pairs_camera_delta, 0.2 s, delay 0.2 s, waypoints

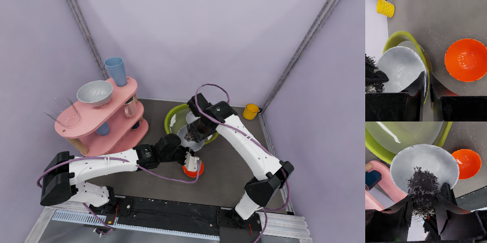R 50 63 678, -5 27 96, 51 83 -21, 36. L 41 145 698, 81 11 58, -17 99 4, 6. Camera 827, 2 -62 -79

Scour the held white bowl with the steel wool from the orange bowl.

R: position x=+50 y=+8 z=-5 rotation rx=+0.2 ry=-0.1 rz=+0.0 grip=-36 | L: position x=+0 y=-5 z=+4 rotation rx=-2.3 ry=-1.2 rz=+0.2 grip=-6
